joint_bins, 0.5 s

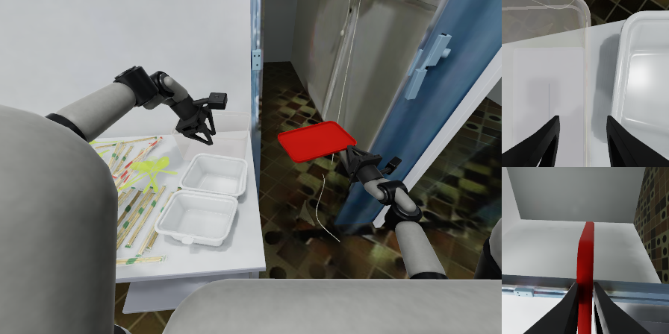R joints 14 18 11 -102 104 22 -8, 601 -249 36, 97 23 7, 7 0 -100, 12. L joints -42 49 -32 -94 0 13 -79, 571 179 112, 2 -46 -89, -99 9 -7, 39. Torso joints 689. Base. Camera 64 58 510, 70 1 -72, 1 -100 -1

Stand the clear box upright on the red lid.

128 128 128 128 128 128 128 0 132 125 128 132 125 125 131 114 128 128 128 128
